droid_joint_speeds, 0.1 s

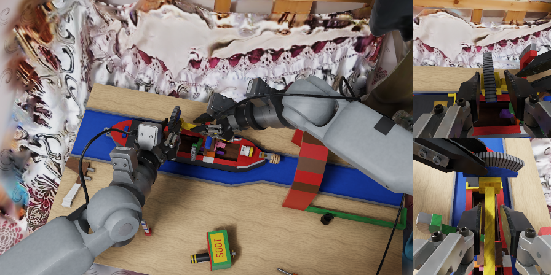R joints 22 59 -65 78 65 -26 -34, 576 97 284, 15 71 -69, 98 -21 0, 22. L joints 26 -31 24 -120 -89 15 -40, 572 147 305, 82 -27 -49, -20 -96 20, 27. Camera 106 59 1290, 40 1 -92, 3 -100 0

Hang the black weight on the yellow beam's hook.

[0.20, -0.03, -0.25, 0.03, 0.25, 0.12, 0.02, 0.77, 0.02, 0.06, -0.02, -0.07, -0.03, -0.01, -0.03, 0.73]
